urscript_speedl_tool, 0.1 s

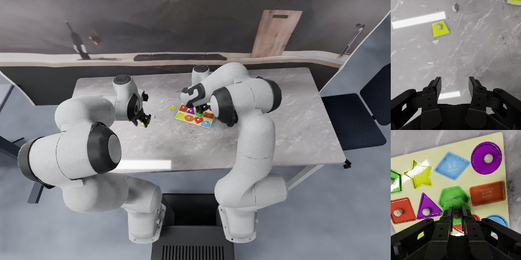R -3 1074 743, -3 100 -4, 85 1 -52, 12. L -307 966 590, -1 100 -2, 98 1 -18, 43. Camera 1121, -2 87 49, 100 2 0

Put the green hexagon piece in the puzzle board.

speedl(in_tool([0.000, -0.002, -0.005, 0.00, 0.00, 0.00]), a=5) # right
rq_move(255) # right
speedl(in_tool([0.004, -0.001, -0.001, -0.01, -0.01, -0.03]), a=5) # left
rq_move(127) # left
